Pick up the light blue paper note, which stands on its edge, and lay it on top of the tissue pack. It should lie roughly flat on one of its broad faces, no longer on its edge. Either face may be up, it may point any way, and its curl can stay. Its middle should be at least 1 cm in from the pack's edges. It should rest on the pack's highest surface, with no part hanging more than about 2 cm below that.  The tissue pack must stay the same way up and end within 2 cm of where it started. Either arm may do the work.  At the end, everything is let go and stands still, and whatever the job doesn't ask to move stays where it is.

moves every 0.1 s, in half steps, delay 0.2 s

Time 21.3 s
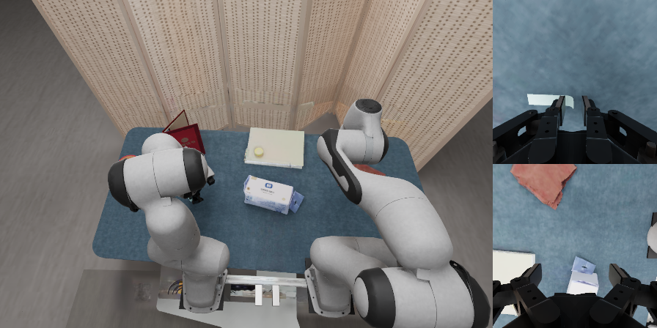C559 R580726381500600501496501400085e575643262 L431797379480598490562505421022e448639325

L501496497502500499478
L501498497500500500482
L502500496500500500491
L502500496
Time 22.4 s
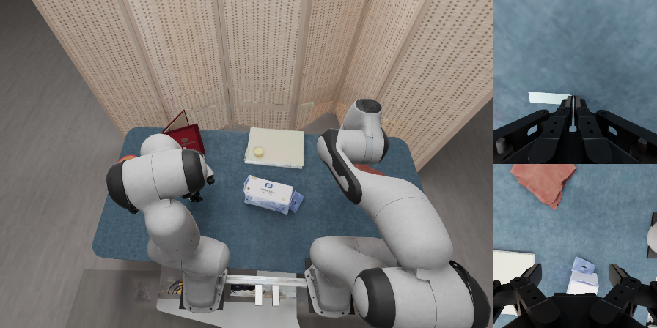C559 R580726381500600501496501400085e575643262 L431796379481598491562505422003e447638323

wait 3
L499484498
L500466500
L509434499500496500497
L520406501501494497497
L554388503502490496497
L585378503503488493497
L603394501503490493497
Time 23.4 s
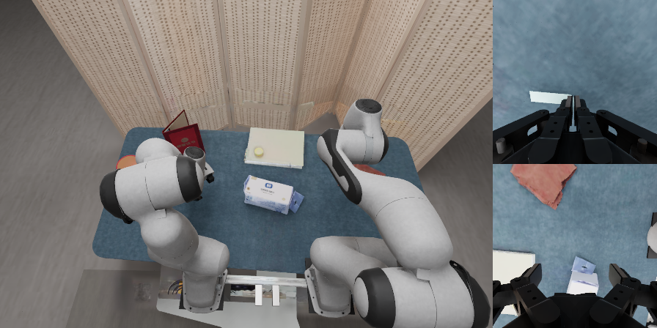C559 R580726381500600501496501400085e575643262 L432788378479597488564505424003e446637313

L603412498503490493497
L598432497502490496497
L595446496500488496497
L594454499500488496497
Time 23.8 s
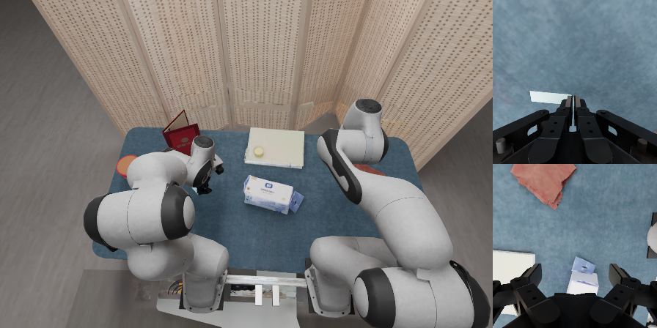C559 R580726381500600501496501400085e575643262 L447774379481598489567504426003e444635298

L595456503500488496497
L598458509501490497497
L601460509499490498497
L602464508499490498497
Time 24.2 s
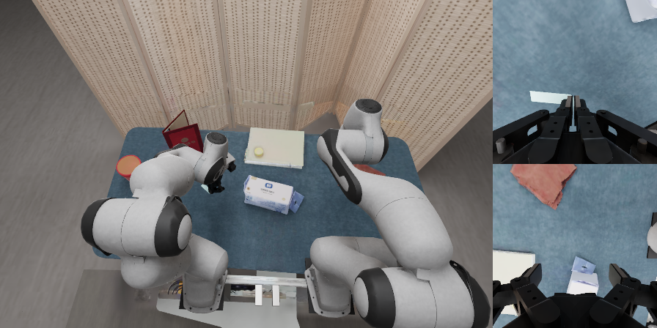C559 R580726381500600501496501400085e575643262 L460769377483598488571504430003e443636294

L604468510498488497497
L604474510498488497497
L605478511498488497497
L606484510496488498497
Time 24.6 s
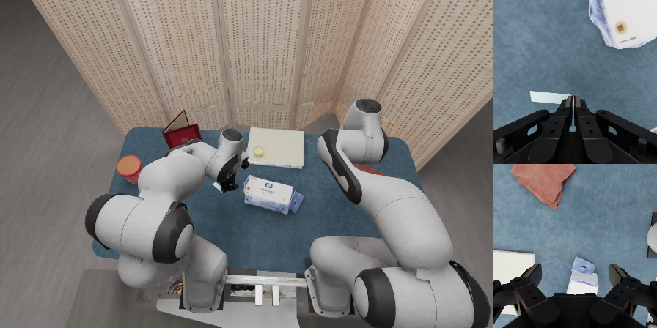C559 R580726381500600501496501400085e575643262 L474765377484598487574504433003e445635295

L609488511496490498497
L611490510494490499497
L614496510494490499497
L614498510494490499497
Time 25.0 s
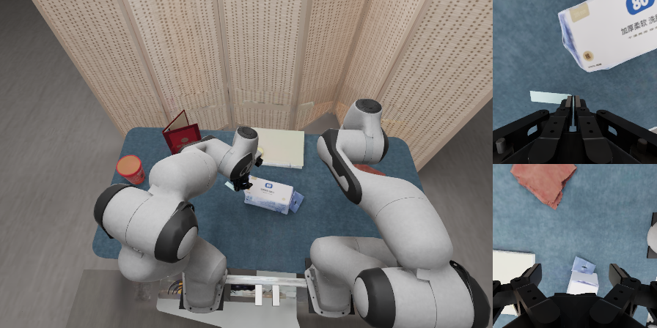C559 R580726381500600501496501400085e575643262 L488763377485598487578503437003e448635298

L614502510493488497497
L615508509493488497497
L615512509493488497497
L611514510495490496497
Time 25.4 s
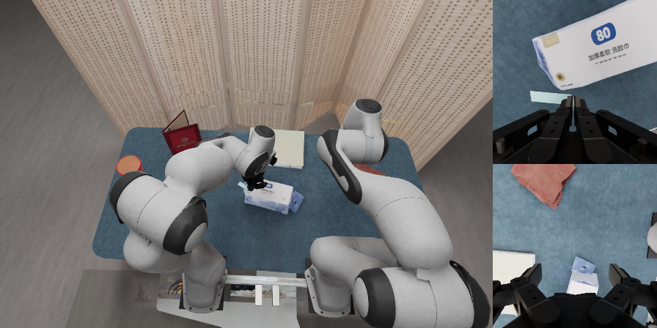C559 R580726381500600501496501400085e575643262 L503763377486598486581503441003e454635304

L589512509495492496497
L577516510495492496497
L570518510495492496497
L568518509497492495497
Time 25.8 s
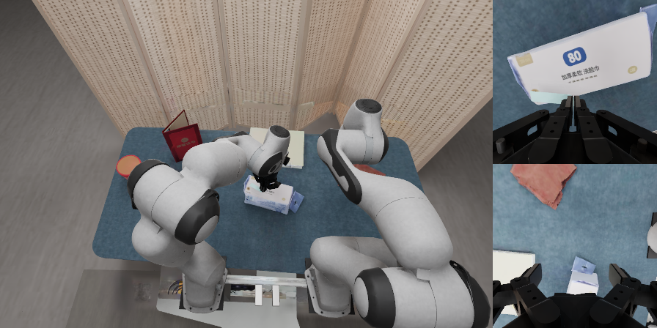C559 R580726381500600501496501400085e575643262 L514765377486598484583503444003e460636310

L565516508497494495497
L560514509498494494497
L549510509498496494497
L539514509498496494497
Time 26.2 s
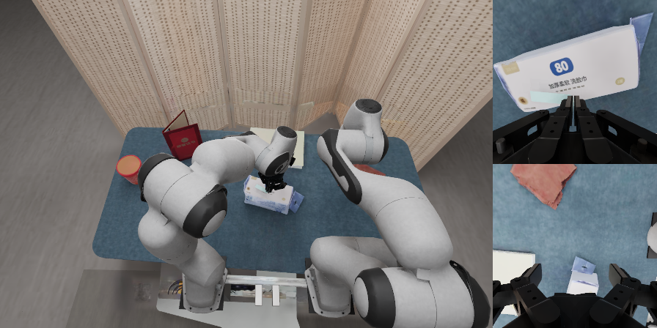C559 R580726381500600501496501400085e575643262 L519767377486598483584503446003e463637313

L531516508498496494497
L529520508498498494497
L529522508497498492497
L529522508499498491497
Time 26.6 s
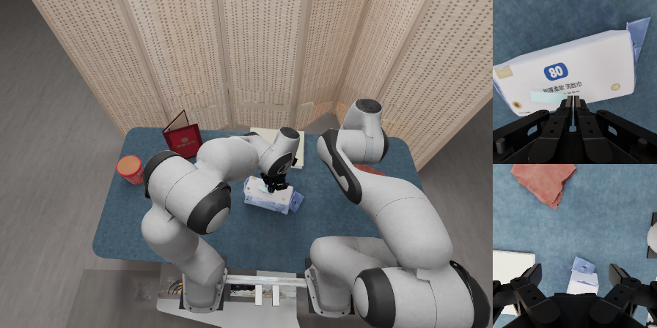C559 R580726381500600501496501400085e575643262 L521769377486597483585503447003e465637315

L529516508500498493497
L526510507500498493497
L526506507500498493497
L526504507500498493497
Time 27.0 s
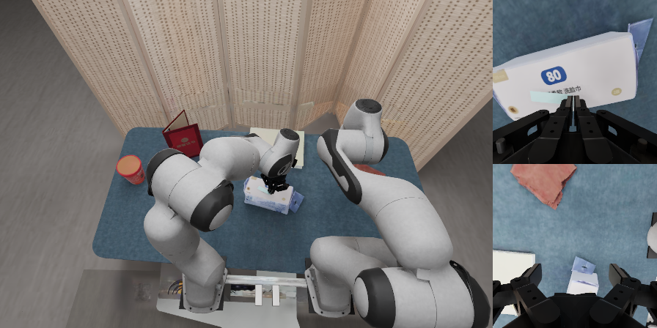C559 R580726381500600501496501400085e575643262 L521771377486597482585503447003e466638317

L525502505500498493497
L525504505498498494497
L522502505
L515502505
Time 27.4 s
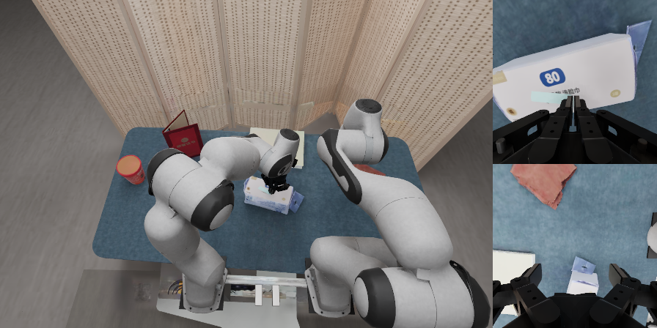C559 R580726381500600501496501400085e575643262 L523771377488598483585502448003e467638317

L509502506
L502502506
L498500504
hold
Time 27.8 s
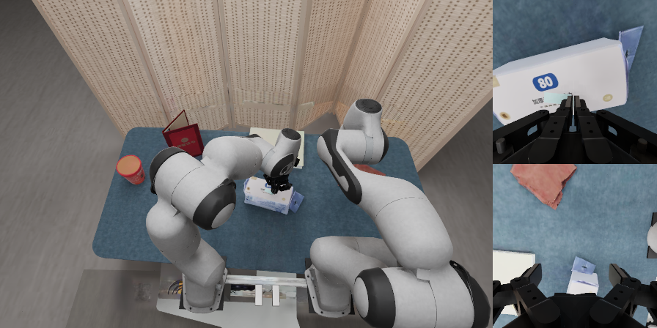C559 R580726381500600501496501400085e575643262 L525772378489598482586500448003e467638318

hold
hold
hold
hold
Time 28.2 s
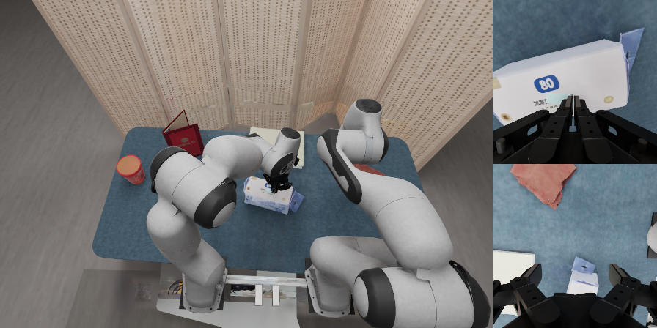C559 R580726381500600501496501400085e575643262 L525772378489598482586500448003e468639318

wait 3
L498496497
L498494497
L498494497500500500532
L498494497500500500532
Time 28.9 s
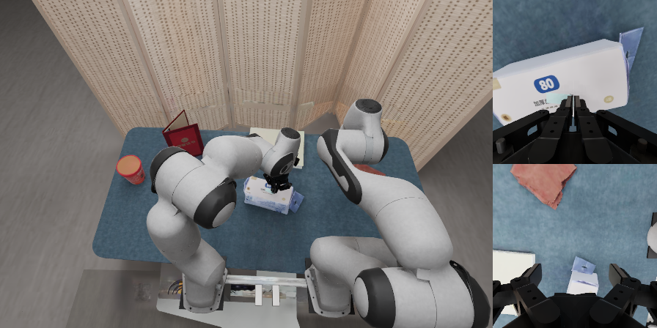C559 R580726381500600501496501400085e575643262 L525772378489598482585500448003e468639318

L498494497500500500530
L498494497500500500521
L498494497500500500512
L498494497
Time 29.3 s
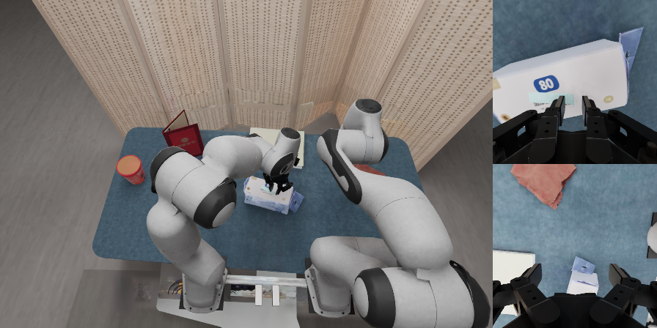C559 R580726381500600501496501400085e575643262 L525772378489598482585500448027e467639318

L496494498
L496494498
L496496498
L496498498
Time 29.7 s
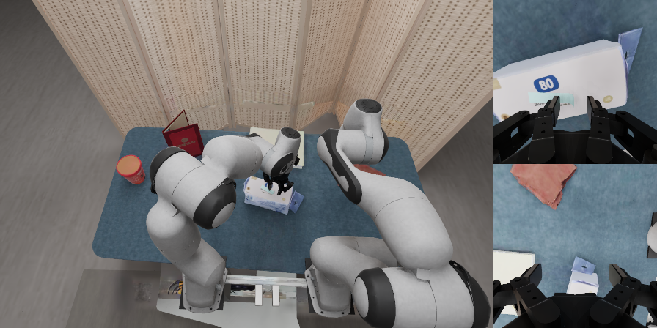C559 R580726381500600501496501400085e575643262 L525771378489598482585500448035e467638318

hold
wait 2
L501486502500500500505
L502468503500500500505
L505426508500500500524
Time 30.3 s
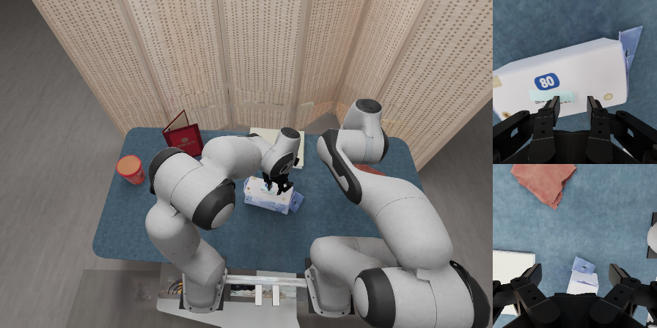C559 R580726381500600501496501400085e575643262 L524771378489598482585500448036e466638317

L510388515502500499520
L512366519502500499540
L514356517502500499533
L510400512502500499525
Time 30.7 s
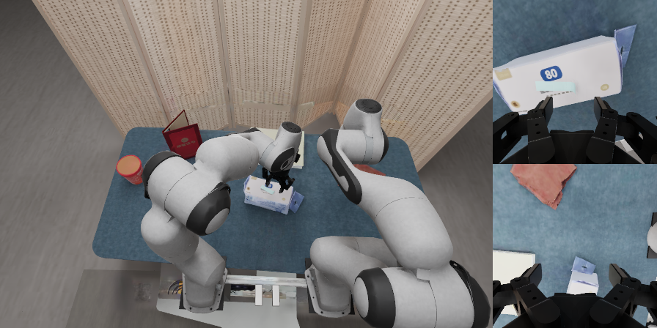C559 R580726381500600501496501400085e575643262 L525759378489598481585500448060e463637313

L508446509502500499516
L506484506500500500507
L506504506
L506508506
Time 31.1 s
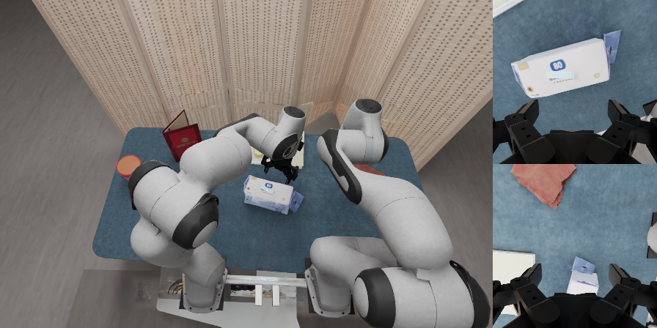C559 R580726381500600501496501400085e575643262 L525745379490598483585500448085e459636307

L507508507
L507506507
L507504507
L507500507
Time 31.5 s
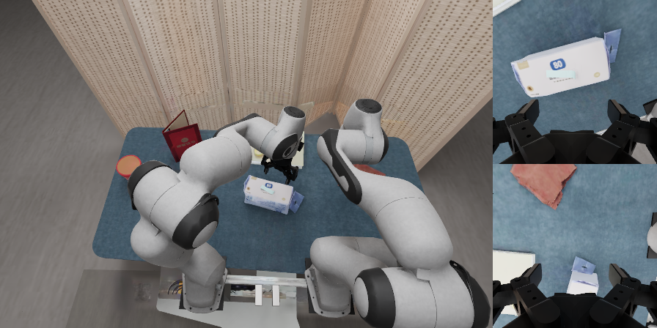C559 R580726381500600501496501400085e575643262 L525746379489598483585500448084e459636307

L506498506
L502498503
hold
hold
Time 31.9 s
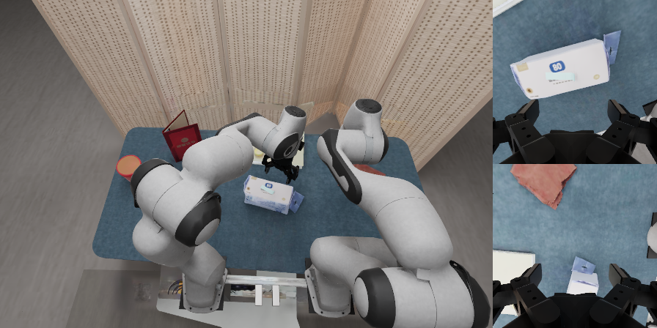C559 R580726381500600501496501400085e575643262 L526746380489598482585500448084e460636308

hold
hold
hold
hold
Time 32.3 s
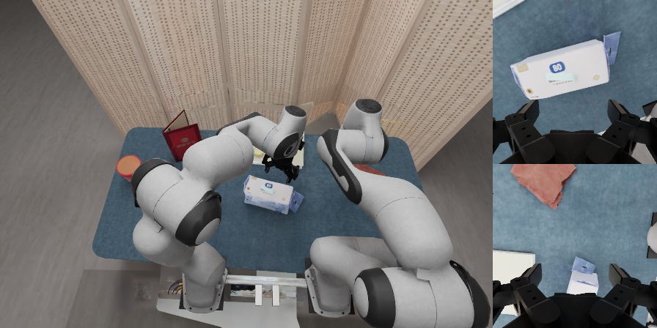C559 R580726381500600501496501400085e575643262 L526746380489598482585500448084e460636309

hold
hold
hold
hold
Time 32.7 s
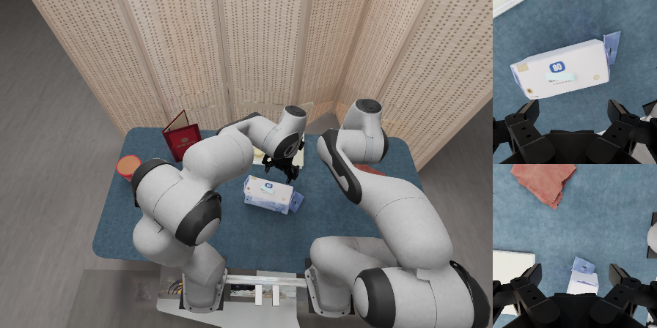C559 R580726381500600501496501400085e575643262 L526746380489598482585500448084e460636309

hold
hold
hold
hold
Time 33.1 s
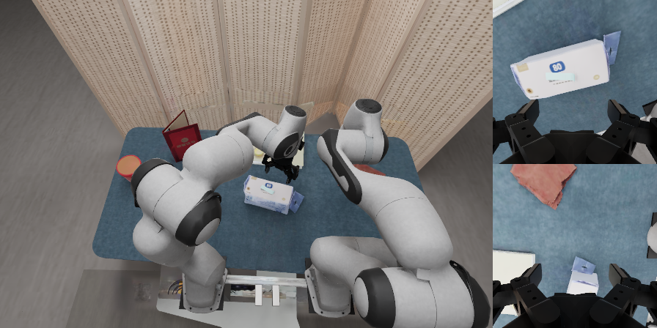C559 R580726381500600501496501400085e575643262 L526746380489598482585500448084e460636309

done
